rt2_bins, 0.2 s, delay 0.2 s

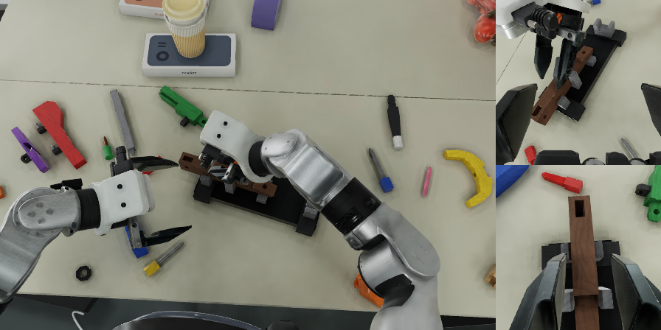R 331 70 77, 17 68 -71, 97 -24 0, 30. L 240 102 154, 43 -76 -49, -90 -35 -25, 81. Camera 62 -18 683, 41 6 -91, 14 -99 0

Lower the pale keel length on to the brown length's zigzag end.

0 125 114 132 132 129 117 155 133 125 129 130 136 122 0
